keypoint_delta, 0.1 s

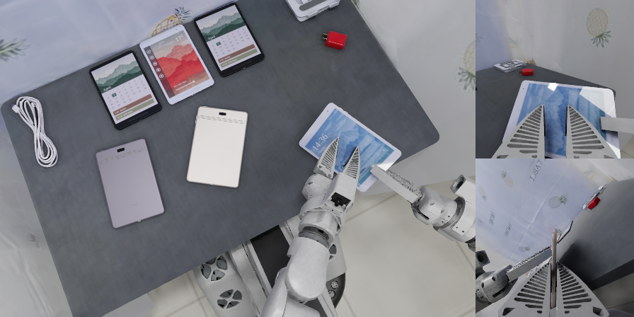R 331 727 119, -82 2 57, 35 81 47, 8. L 251 708 167, 43 41 81, 88 0 -47, 39. Base. Camera 774, 0 98 20, 100 0 0

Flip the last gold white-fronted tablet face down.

R495491515501508503498492499 L494489516505501498497501502 B500500500
